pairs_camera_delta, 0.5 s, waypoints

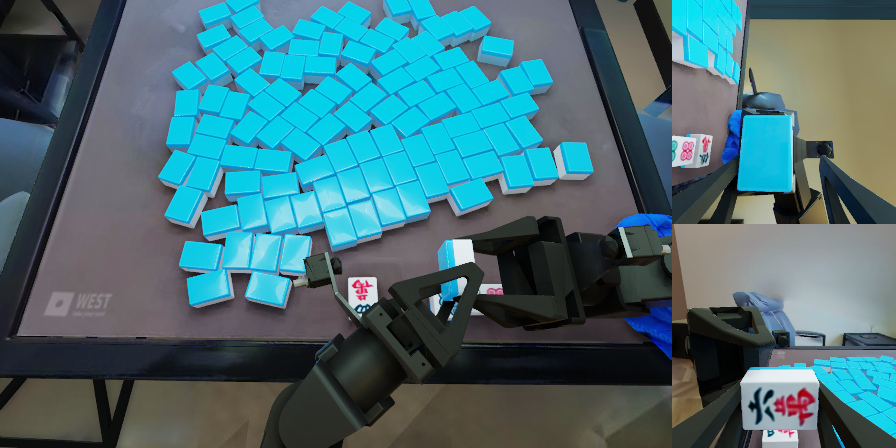R 121 43 342, -98 -8 -18, 0 -93 38, 50. L 110 55 331, 77 -59 23, -1 -37 -93, 60. Camera 485, -1 -37 -93

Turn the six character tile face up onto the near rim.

R: position x=-2 y=+2 z=+3 rotation rx=-0.1 ry=+16.6 rz=-6.9 grip=-11 | L: position x=-50 y=-6 z=+2 rotation rx=+0.2 ry=-0.8 rz=-0.3 grip=+1
